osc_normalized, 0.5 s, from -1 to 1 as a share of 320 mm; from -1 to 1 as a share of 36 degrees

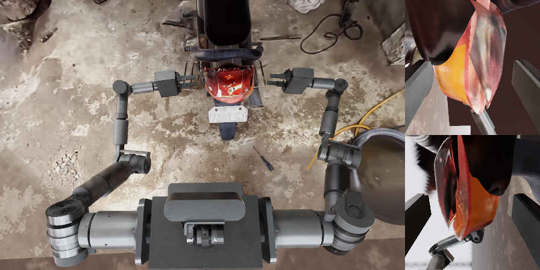R 610 -302 709, 12 99 -2, 1 -2 -100, 52. L 605 48 716, 14 -99 0, -1 0 100, 50. Camera 35 -2 1682, 31 1 -95, -1 -100 -1

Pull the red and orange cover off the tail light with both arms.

[-0.006, 0.020, 0.005, 0.009, 0.000, -0.001, -0.26, -0.007, -0.013, 0.000, 0.014, 0.005, 0.002, -0.20]
